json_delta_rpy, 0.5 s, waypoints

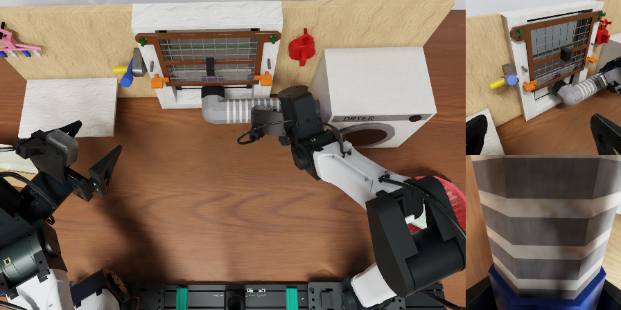R 413 -127 92, 71 1 -70, 70 2 71, 58. L 256 236 302, 84 -50 -20, -51 -86 -1, 81. Camera 13 8 914, 33 0 -94, 0 -100 0

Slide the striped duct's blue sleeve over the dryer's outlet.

{"right": {"position": {"x": 0.4, "y": -7.3, "z": -0.5}, "rotation": {"roll": 0.2, "pitch": 0.3, "yaw": 0.0}, "grip": 0.19}, "left": {"position": {"x": -0.3, "y": -0.7, "z": 0.4}, "rotation": {"roll": -0.2, "pitch": 0.4, "yaw": -0.2}}}
